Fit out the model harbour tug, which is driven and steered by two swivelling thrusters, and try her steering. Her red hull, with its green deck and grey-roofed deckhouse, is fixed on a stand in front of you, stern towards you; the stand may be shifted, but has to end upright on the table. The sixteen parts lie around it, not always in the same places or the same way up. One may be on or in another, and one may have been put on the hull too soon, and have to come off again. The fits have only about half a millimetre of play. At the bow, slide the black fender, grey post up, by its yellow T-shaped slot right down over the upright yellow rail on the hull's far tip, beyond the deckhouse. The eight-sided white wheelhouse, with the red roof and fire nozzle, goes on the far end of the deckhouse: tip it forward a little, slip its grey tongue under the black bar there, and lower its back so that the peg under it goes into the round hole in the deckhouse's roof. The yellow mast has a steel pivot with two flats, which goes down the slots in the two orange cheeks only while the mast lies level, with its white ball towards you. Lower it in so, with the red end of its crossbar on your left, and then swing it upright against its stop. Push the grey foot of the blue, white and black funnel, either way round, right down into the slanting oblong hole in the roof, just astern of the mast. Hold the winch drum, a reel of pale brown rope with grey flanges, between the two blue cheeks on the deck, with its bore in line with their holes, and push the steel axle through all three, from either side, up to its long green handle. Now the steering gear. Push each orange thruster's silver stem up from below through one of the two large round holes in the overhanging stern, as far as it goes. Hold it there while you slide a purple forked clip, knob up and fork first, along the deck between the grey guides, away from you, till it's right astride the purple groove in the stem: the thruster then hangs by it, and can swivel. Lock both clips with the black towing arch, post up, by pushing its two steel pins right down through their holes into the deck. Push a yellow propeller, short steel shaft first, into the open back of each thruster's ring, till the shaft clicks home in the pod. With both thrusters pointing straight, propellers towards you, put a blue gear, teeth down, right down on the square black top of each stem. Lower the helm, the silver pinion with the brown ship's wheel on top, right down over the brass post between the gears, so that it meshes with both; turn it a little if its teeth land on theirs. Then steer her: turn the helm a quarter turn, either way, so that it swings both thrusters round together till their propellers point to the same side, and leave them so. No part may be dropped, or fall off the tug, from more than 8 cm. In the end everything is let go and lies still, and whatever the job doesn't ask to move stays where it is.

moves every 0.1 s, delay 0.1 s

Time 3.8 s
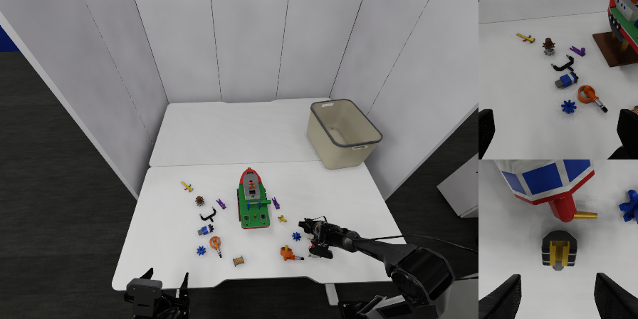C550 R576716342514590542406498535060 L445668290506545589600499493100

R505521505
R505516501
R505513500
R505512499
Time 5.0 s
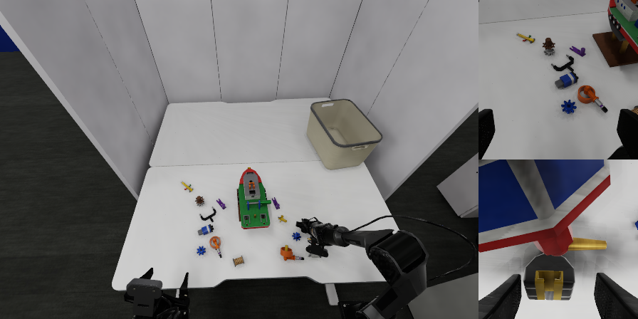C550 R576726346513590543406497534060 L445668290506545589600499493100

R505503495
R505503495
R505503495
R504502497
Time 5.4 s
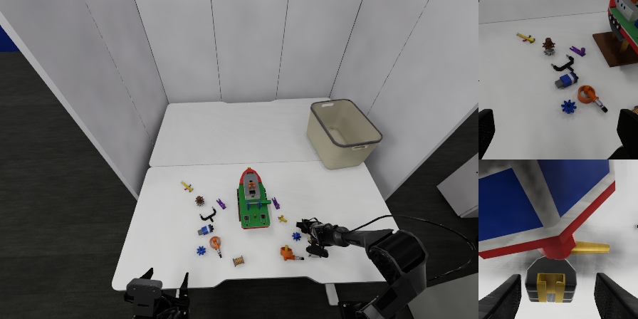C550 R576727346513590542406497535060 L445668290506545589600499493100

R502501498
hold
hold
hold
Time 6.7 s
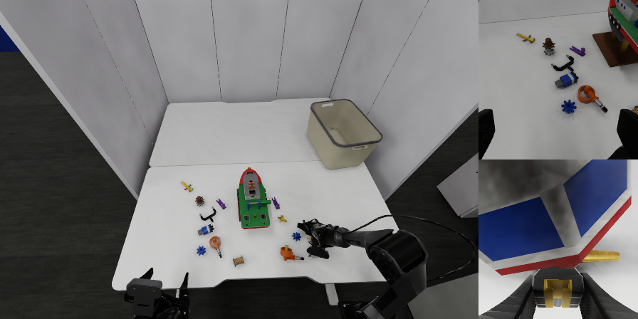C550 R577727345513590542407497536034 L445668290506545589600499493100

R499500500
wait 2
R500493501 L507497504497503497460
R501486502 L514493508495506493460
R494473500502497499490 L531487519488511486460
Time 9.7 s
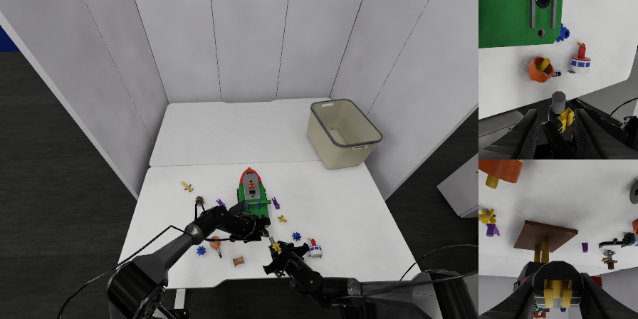C550 R528695313467569564409494459034 L518691324564576512574435517030

hold
L503503500
L506507500
L511511500
L512513500500499500500
L512512500
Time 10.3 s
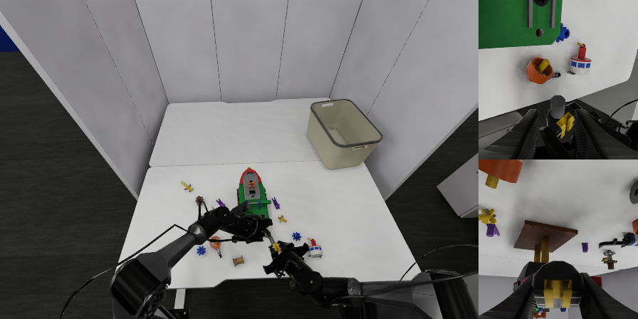C550 R528695313467569564409494459034 L519693324564576511574435518030

L507508500
L505508500
L504507500
L505508500
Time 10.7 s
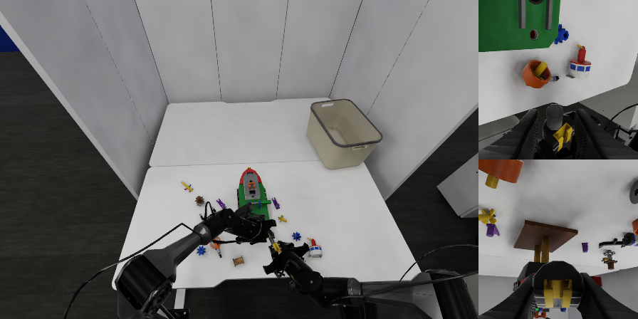C550 R528695313467569564409494459034 L523696324565575512573434519030

L506508500
L504506500
L504505500
L504504500
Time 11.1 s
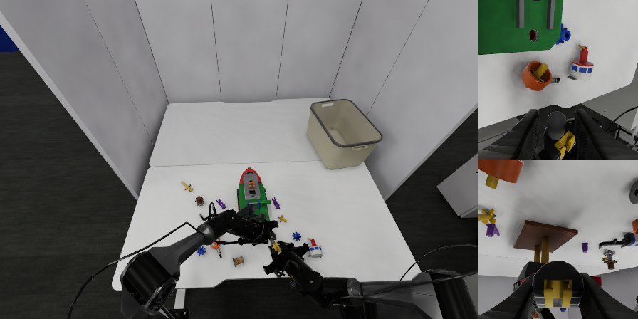C550 R528695313467569564409494459034 L525699324564576512573435519030

L503503500
L501502500
hold
hold
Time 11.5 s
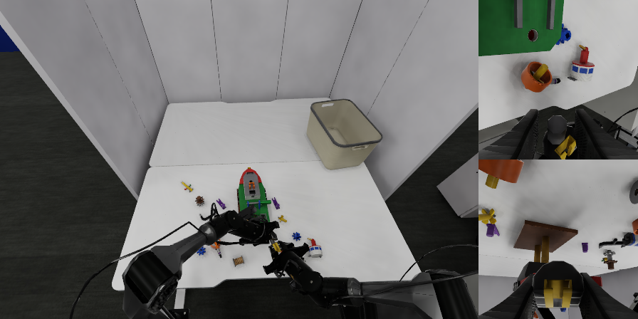C550 R528695313467569564409494459034 L525700324564576512573435519030

hold
L500500500501501500470
L500500500501501500470
L500500500501500500484
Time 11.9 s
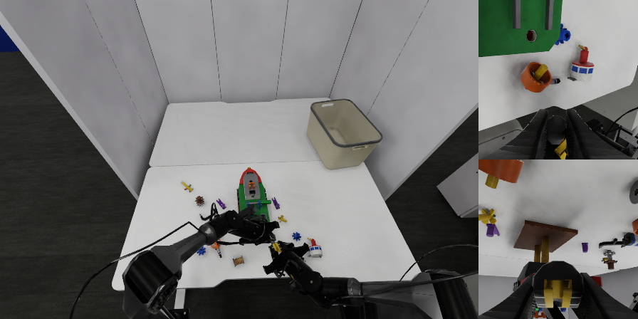C550 R528695313467569564409494459034 L526700324564576512573435518015

L500500500501500500487
L500500500501500500487
L500500500500500500487
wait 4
R499500500500500500516 L498495509504500501490
R500500500500500500516 L496491518509499502490
R500500500500500500514 L491479539518498504490
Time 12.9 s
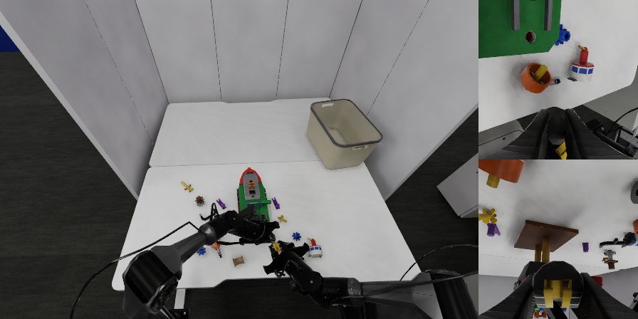C550 R529695313467569564409494459041 L526699325564576513574435517014

L486469555525497505490
R501496496 L482456565530496506490
R502493492 L479447572533494505490
R507487487499501501500 L479444571534495505490
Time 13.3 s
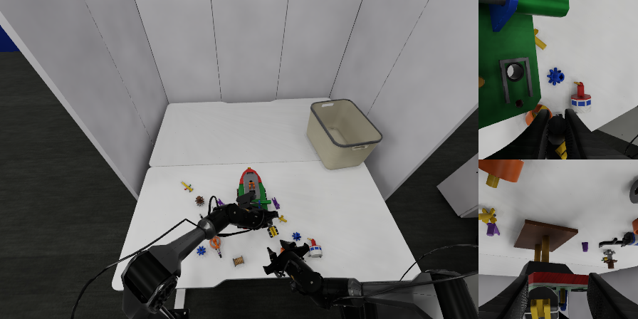C550 R529694313467569564409494459049 L523693338560574529577436503014

R512483485499504501500 L479446568533497506490
R514486492493512503500 L483456571532503508490
R514491501488520506500 L487467575531508510490
R512496510483529511500 L487483579530513513490
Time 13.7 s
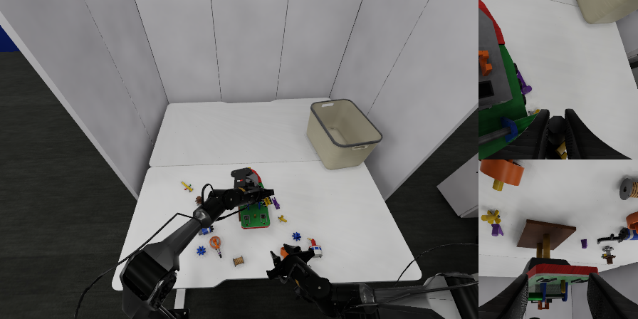C550 R530690308467570563408491461049 L518675361556562555580443483014

R511500517480535514500 L486492581530514515490
R509504520478539516500 L481495580530514516490
R507507519477540517500 L477496579531513516490
R504506518477540518500 L475500568527511515490
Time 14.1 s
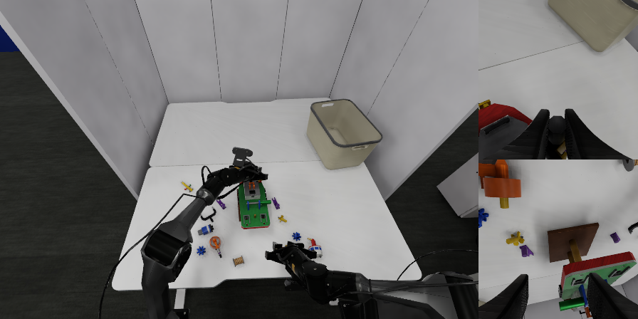C550 R533688313476578558404473497049 L515670387557551564582466454014

R502506518478540519500 L475504557524508513490
R500504518478540520500 L482511536515505508490
R498504519478540521500 L488516520509502504490
R496501520478539522500 L495513509504501501490
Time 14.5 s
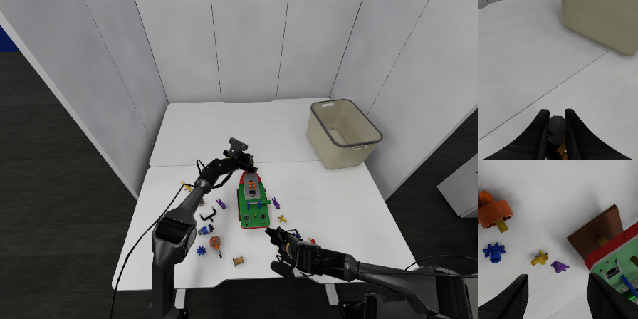C550 R534689322482587546424458550049 L508673407558542570579494439014

R494500521479539522500 L498510504
R492498523479539523500 L497506502
R490496526479539524500 L496503501
R489493529480538525500 L496501501
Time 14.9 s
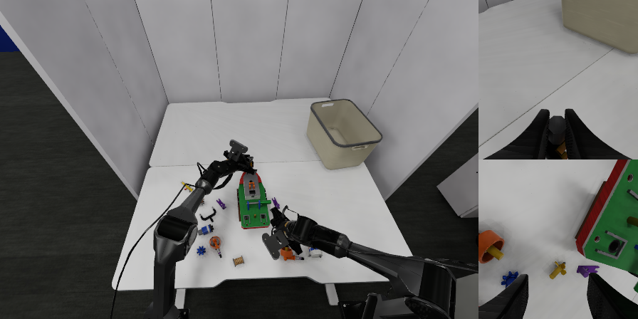C550 R533688329479591535458459581049 L508676408558540571578496438014

R489490532480538526500 L496501501
R490487536481537527500 L496501501
R491484539481537528500 L496501501
R493480543481536529500 L497500501
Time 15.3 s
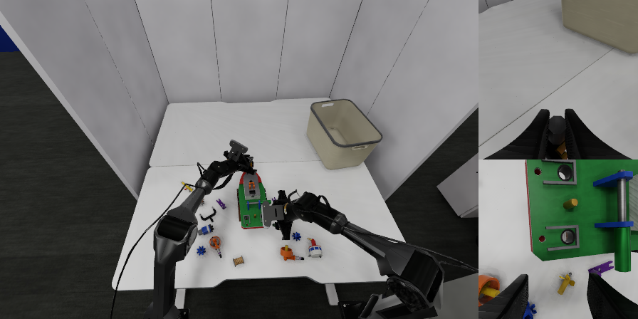C550 R532686339467590528506472596049 L508676408558540571578497438014

R495477546481535530500 L498500500
R499473550482534531500
R502470553483534532500
R508466557484533533500
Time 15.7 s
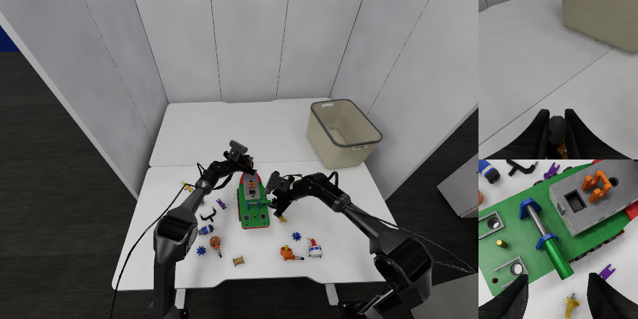C550 R532679356449581528552503585049 L508676408558541571578496438014

R513462559485532535500
R519459559487530535500
R524458558488528534500
R521465545491521528500
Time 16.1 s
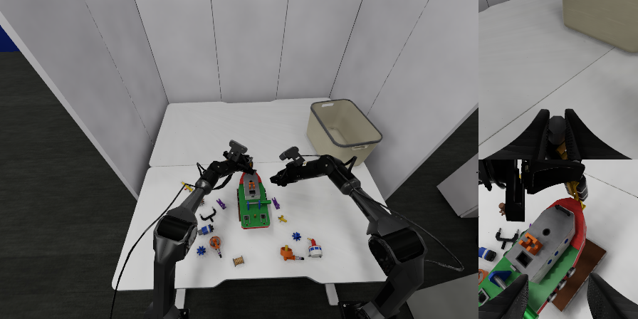C550 R536670372436567537571533562049 L508676408558541571578496438014

R518473533493515521500
R510485518496507513500
R503492508498503507500
R500496503499501503500
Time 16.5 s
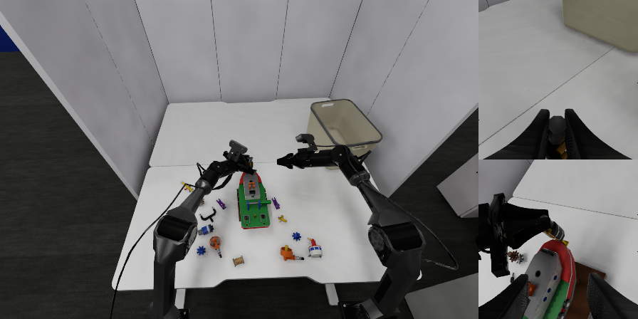C550 R543662384430554547571556543049 L508677408558541571578496438014

R500498502
R500498502
R500498502
R500499502
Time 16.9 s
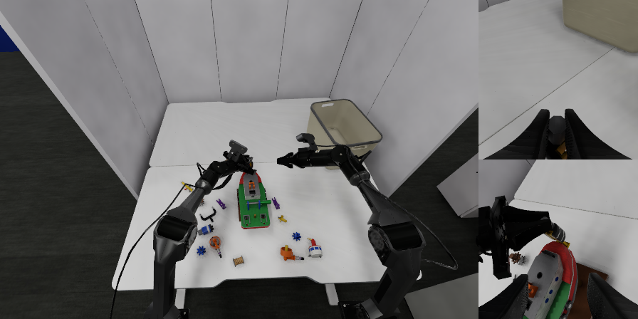C550 R543661385429553547571557542049 L508677408558541571578496438014

hold
hold
hold
hold
